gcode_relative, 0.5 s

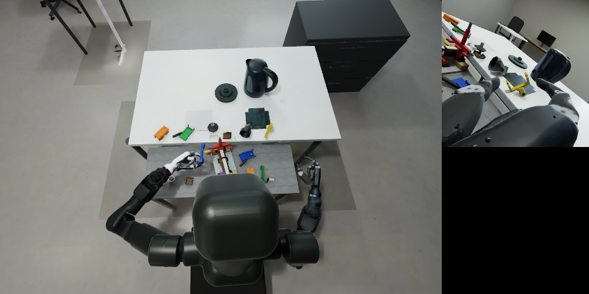R 355 -360 156, 75 66 -2, 57 -64 51, 45, tips -1 95 168, -4 160 182, -10 98 117, -31 99 119, -48 100 120. L 375 131 153, -24 -97 -11, 96 -22 -17, 30, tips -7 110 158, -6 166 167, 8 110 110, 33 113 109, 41 114 111. Camera 40 24 1092, 40 1 -92, -2 -100 -2

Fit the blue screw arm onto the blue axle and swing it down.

T1 G91 G1 X0.0 Y0.0 Z0.0 A0.0 B0.0 C0.0 S50.1
T2 G91 G1 X19.3 Y-10.3 Z-37.4 A-2.6 B17.8 C6.9 S0.0
